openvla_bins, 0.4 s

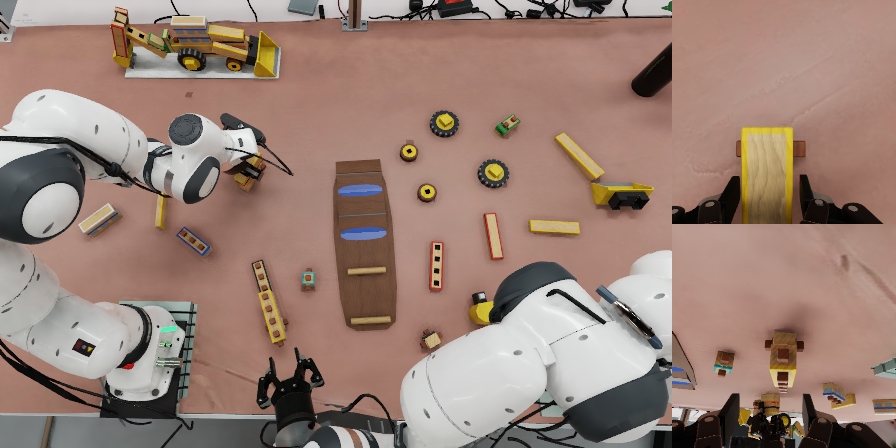R -114 297 893, -25 -52 81, -94 34 -7, 56. L -244 -148 1130, 15 10 98, 86 47 -18, 53. Camera 1057, -3 -31 -95

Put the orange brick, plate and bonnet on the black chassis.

128 128 128 128 128 128 159 128 128 129 128 128 128 154
